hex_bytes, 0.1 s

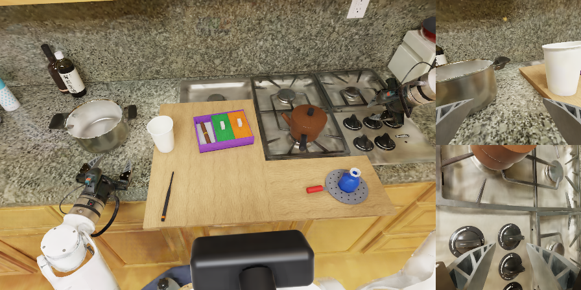R 489 592 638, -25 85 46, -1 -48 88, 39. L -339 647 497, 13 12 98, 98 11 -15, 84. Camera 722, -2 76 65, 100 3 0

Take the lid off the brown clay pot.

8BB8197DC84B8288BC8E680080080080080080001D
